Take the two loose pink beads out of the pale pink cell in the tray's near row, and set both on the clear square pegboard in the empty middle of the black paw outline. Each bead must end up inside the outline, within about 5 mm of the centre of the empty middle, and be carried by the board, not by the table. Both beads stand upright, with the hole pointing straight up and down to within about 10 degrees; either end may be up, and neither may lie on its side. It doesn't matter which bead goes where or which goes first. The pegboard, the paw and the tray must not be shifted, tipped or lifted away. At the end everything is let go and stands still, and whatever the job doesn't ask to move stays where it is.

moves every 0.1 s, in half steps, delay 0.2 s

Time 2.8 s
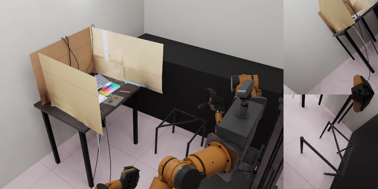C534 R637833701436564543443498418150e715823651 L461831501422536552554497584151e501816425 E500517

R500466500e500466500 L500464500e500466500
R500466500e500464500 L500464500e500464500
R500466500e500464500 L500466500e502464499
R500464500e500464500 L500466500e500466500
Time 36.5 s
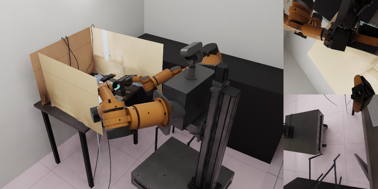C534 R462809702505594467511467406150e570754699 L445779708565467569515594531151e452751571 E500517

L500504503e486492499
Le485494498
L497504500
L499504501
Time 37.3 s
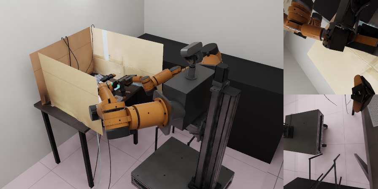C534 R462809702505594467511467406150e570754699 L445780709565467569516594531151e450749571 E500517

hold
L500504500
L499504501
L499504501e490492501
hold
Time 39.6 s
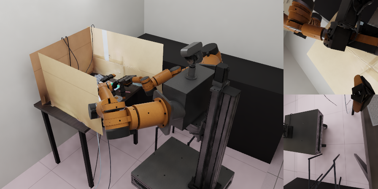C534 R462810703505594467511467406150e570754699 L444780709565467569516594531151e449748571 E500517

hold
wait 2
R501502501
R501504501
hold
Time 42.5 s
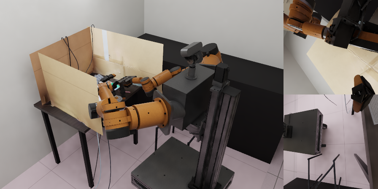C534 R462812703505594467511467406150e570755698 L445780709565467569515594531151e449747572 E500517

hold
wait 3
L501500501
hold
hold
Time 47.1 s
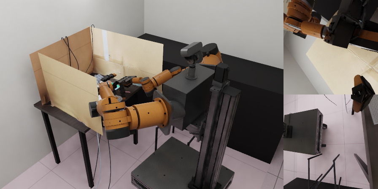C534 R462812703505594467511467406150e570754698 L446780711565467569515594531151e450745573 E500517

R500496500 L501496501
R500494500 L501496501
R500494500 L501496501
R500496500 L501496501
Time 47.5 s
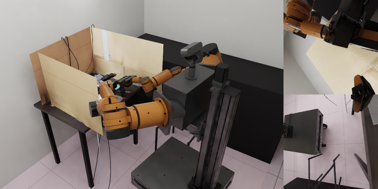C534 R462811703505594467510467406150e570754698 L446779711565467569515594531151e450745573 E500517

hold
hold
hold
hold
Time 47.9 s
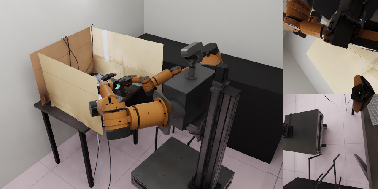C534 R462810703505594467511467406150e570754699 L446778711565467569515594531151e450744573 E500517

L501500501500498500500
L504500502500496500500
L504502502500494500500
L503502503500494500500
L506502503500496500500
L504500502500494500500
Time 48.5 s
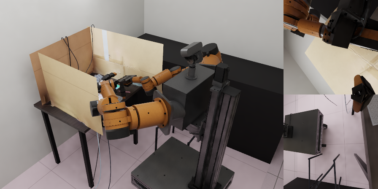C534 R462810703505594467511467406150e570754699 L446778712562467571515594531151e451744574 E500517

L503500503
L504502504500496500500
L503500503500492500500
L504500502500494500500
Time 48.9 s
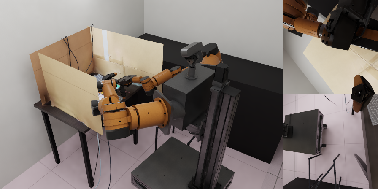C534 R462810703505594467511467406150e570754699 L447778712560467573514594532151e453743574 E500517

L504500502
hold
hold
hold
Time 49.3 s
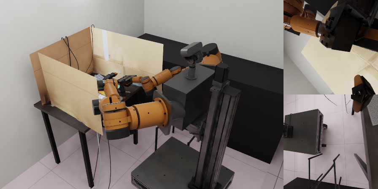C534 R462810703505594467511467406150e570754699 L448778713557467575513594532151e455743575 E500517

L499500499
L496500496
L494502497
L497502497
L497502497
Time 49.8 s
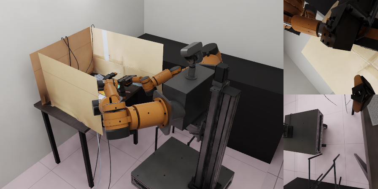C534 R462810703505594467511467406150e570754699 L447778712557466575513594532151e454744574 E500517

L496502496
R500502500 L496502496
R499502501 L497504497
L499502499
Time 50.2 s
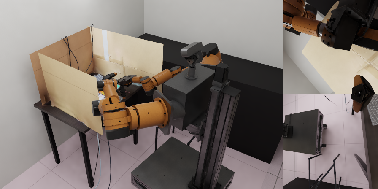C534 R462810703505594467511467406150e570754699 L447778712557466575513594532151e454745574 E500517

R500502500 L497502497
R500504500 L497504497
R500504503 L497504500
R500504503 L499504499
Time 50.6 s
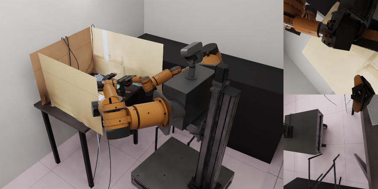C534 R462810703505594467511467406150e570754699 L446779711557466575513594532151e453746573 E500517

R500504500 L499504499
L500504500
hold
hold
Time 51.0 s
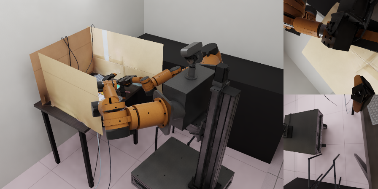C534 R462811703505594467511467406150e570754699 L446779711557467575513594532151e453746573 E500517

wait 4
R500502500
R500504503 L501502501
R500504503
L501502501
R500502500
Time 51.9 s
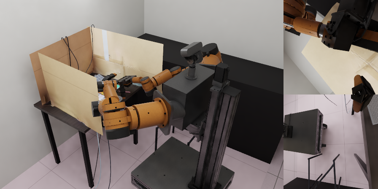C534 R462811703505594467511467406150e570754698 L446780711557467575513594532151e453746573 E500517

R500504500 L501502501
hold
R500504500 L501502501
hold
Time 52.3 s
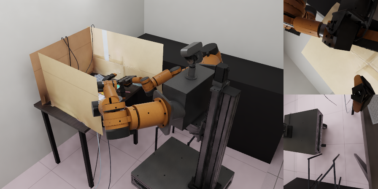C534 R462811704505594467511467406150e570754698 L446780711557467575513594532151e454745573 E500517

hold
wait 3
L501502501
hold
L500502500
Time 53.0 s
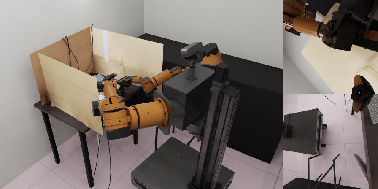C534 R462812704505594467511467406150e570754698 L446780712557467575513594532151e454745574 E500517

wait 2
L500504500
L500500500
L500500500
hold
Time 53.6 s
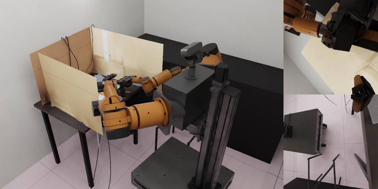C534 R462812704505594467511467406150e570754698 L446780712557466575513594532151e454745574 E500517

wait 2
L500500500
L499500501
L497500503
hold
L499500501
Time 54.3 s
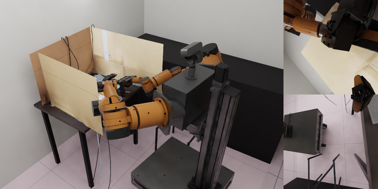C534 R462812704505594467511467406150e570754698 L446780712557467575513594532151e454744574 E500517

hold
hold
hold
hold
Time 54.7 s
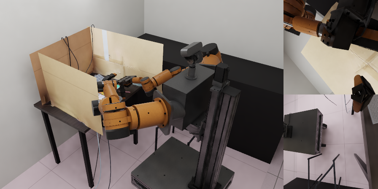C534 R462812704505594467511467406150e570754698 L446780712557467575513594532151e454744574 E500517

L499502501
hold
L501502501
hold
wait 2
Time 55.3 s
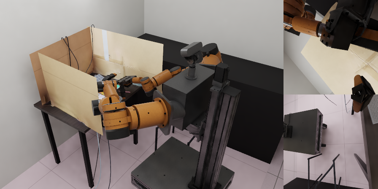C534 R462812704505594467511467406150e570754698 L446780712557467575513594532151e454743575 E500517

L500502500
L500504500
hold
L500500500
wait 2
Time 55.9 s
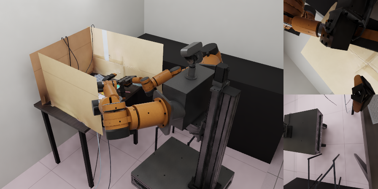C534 R462812704505594467511467406150e570754698 L446780712557466575513594532151e454743575 E500517

hold
hold
L501500499
hold
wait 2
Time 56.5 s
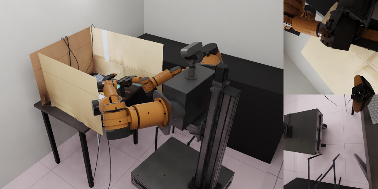C534 R462812704505594467511467406150e570754698 L446780712557467575513594532151e454743574 E500517

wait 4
L501500499
hold
L501502501
hold
hold
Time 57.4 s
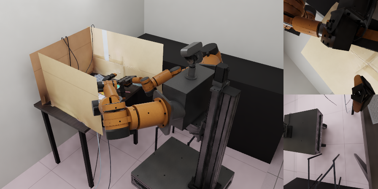C534 R462812704505594467511467406150e570754698 L446780712557467575513594532151e454744574 E500517

hold
L501500501
hold
hold
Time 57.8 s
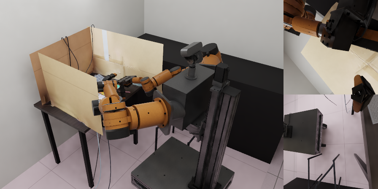C534 R462812704505594467511467406150e570754698 L446780712557467575513594532151e454743575 E500517

hold
hold
hold
L501502501
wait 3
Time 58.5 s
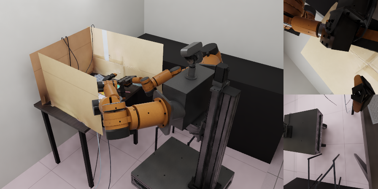C534 R462812704505594467511467406150e570754698 L447780712557467575513594532151e454743575 E500517

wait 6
L501500501
hold
hold
hold
hold
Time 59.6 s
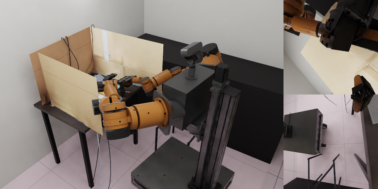C534 R462812704505594467511467406150e570754698 L447780713557467575513594532151e455742575 E500517

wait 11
L501502501
hold
hold
hold
hold
hold
hold
hold
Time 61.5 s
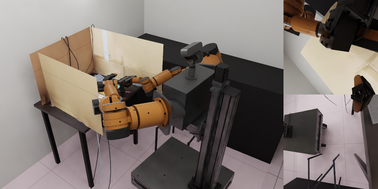C534 R462812704505594467511467406150e570754698 L447780713557467575513594532151e455741575 E500517

hold
hold
L501500501
hold
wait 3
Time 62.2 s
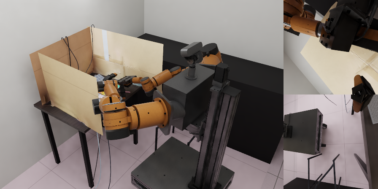C534 R462812704505594467511467406150e570754698 L447780713557467575513594532151e455741576 E500517

hold
hold
hold
hold
L501502501
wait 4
R500500500 L500498500
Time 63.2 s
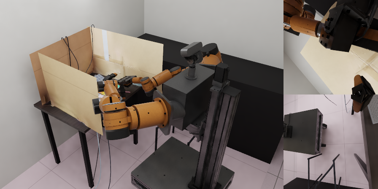C534 R462812704505594467511467406150e570754698 L447780713557467575513594532151e455740576 E500517

R500498500
R500498500 L500498500
R500498500 L501498501
R500496500 L501496501
L500496500
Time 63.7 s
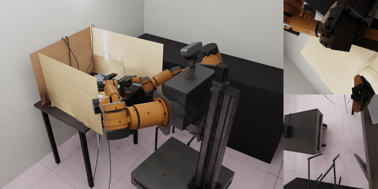C534 R462811703505594467511467406150e570754698 L447780713557467575513594532151e455740576 E500517

R499498499 L500496500
R500498500
R500498500 L501498501
R499496501 L501496501
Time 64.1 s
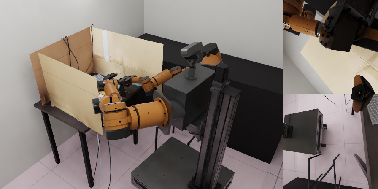C534 R462811703505594467511467406150e570754699 L447779713557467575513594532151e455740576 E500517

L501496501
R500498500 L501496501
L501498499
hold
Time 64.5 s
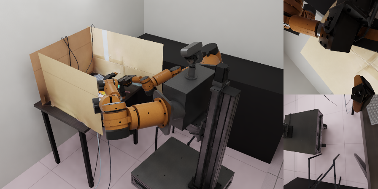C534 R462810704505594467511467406150e570754699 L448779714557467575513594532151e455740576 E500517

hold
hold
hold
hold
